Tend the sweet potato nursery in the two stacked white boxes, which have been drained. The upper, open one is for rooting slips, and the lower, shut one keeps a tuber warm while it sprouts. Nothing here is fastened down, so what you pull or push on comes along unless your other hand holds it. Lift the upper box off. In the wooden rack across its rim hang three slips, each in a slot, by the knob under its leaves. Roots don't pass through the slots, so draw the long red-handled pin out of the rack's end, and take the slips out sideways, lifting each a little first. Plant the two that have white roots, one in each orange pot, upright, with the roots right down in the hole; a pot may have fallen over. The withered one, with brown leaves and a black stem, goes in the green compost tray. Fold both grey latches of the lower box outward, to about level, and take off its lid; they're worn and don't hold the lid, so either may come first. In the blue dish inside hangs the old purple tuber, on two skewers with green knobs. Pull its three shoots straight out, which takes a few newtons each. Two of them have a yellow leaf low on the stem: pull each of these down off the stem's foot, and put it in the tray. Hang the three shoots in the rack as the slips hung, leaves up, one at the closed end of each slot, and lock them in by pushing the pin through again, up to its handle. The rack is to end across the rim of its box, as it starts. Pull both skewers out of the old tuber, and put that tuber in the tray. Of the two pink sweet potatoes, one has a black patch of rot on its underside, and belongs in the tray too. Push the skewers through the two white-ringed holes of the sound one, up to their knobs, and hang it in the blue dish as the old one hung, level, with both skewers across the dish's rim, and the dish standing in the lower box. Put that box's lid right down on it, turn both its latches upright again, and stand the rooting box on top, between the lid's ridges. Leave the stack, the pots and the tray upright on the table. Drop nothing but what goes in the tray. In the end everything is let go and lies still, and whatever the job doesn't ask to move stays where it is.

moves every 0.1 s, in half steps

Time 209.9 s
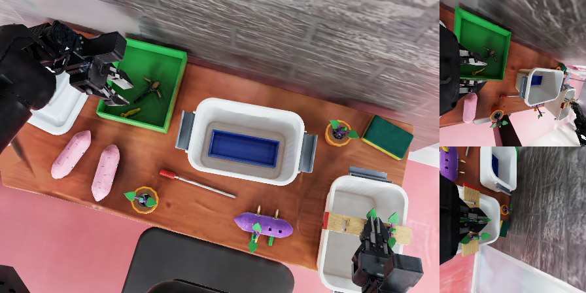C580 R579721249517553583598500481006e563661124 L451732319550583476485481403036e397665253

hold
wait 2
R500500500500502500514 L509500473501498497500
R500500500500502500513 L516502447502496495500
R498480494500500500511 L526508409502496495500
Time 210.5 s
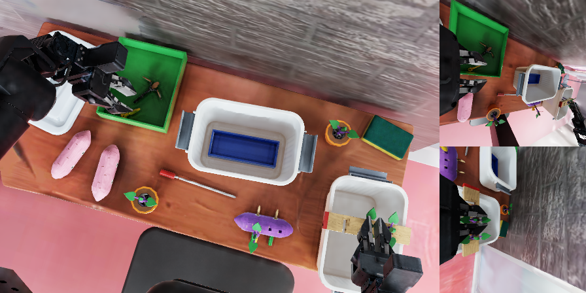C580 R579721249517553583598500480016e563660124 L454731313553582479487484402036e393665247

R498460490 L534510385504494492500
R500454487 L545512374503496490500
R499458485 L550516377502496493500
R498476490 L561516385504498492506
